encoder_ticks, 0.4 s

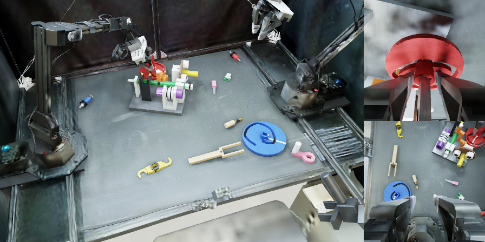R joints -8 -34 9 4 92 -7, 16 -237 350, -1 38 -93, 100 1 0, 29. L joints 44 23 -2 -20 59 -115, 285 60 87, -11 -34 -93, 97 -24 -2, 28. Camera -712 228 864, 64 -19 -74, -29 -96 0
1951,1656,2155,2092,3096,1969,29,2544,2314,2029,1816,2718,743,28

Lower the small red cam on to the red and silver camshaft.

1951,1656,2155,2092,3096,1969,29,2544,2316,2035,1814,2708,747,23
